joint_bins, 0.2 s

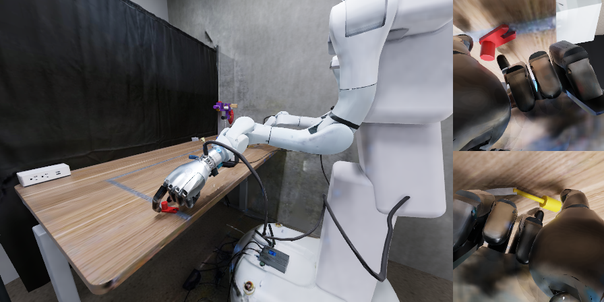R joints -65 -23 -14 -114 -39 -62 6, 538 -321 14, 44 24 -87, -47 88 0, 36, tips -25 -138 245, -23 -185 245, -5 -143 145, 21 -137 143, 37 -147 131. L joints 64 -13 -13 -110 70 67 1, 400 516 17, 46 17 -87, -37 93 -1, 38, tips -45 143 232, -44 191 230, -20 155 132, 0 156 130, 15 166 116. Camera 20 779 294, 52 -82 -26, -84 -54 0

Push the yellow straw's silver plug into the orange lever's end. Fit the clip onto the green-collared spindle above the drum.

129 130 128 133 128 131 125 101 128 128 128 128 128 128 128 128 128 128 128 128 128 128 128 128 128 128 128 128 128 128 107 128 128 128 128 128 128 128 128 128 128 128 128 128 128 128
